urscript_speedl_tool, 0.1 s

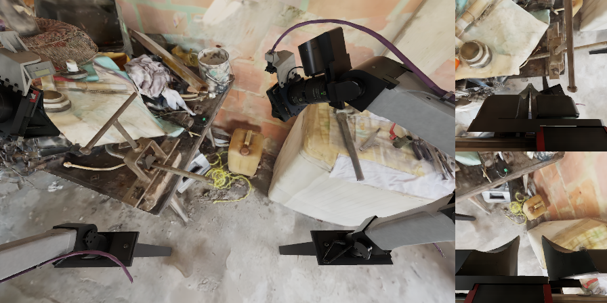R 162 373 387, -37 69 62, 72 -21 66, 51. L -387 295 237, 14 82 55, 88 15 -45, 0. Camera 567, 0 85 52, 100 0 0

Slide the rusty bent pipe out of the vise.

speedl(in_tool([0.082, -0.251, 0.075, 0.26, 0.27, -0.44]), a=5) # right
rq_move(107) # right
speedl(in_tool([0.057, 0.042, -0.001, -0.08, 0.20, 0.52]), a=5) # left
rq_move(255) # left
